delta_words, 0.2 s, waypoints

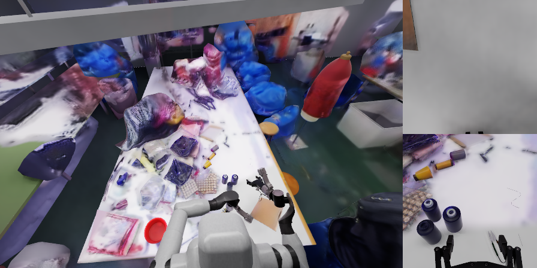R 341 1039 542, -29 56 78, 94 -1 35, 71. L 161 1237 375, 0 100 0, -57 0 -82, 13. Camera 1247, -2 72 70, 100 3 0

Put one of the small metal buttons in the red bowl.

L up 1 away 1 tipaway 0 close 13
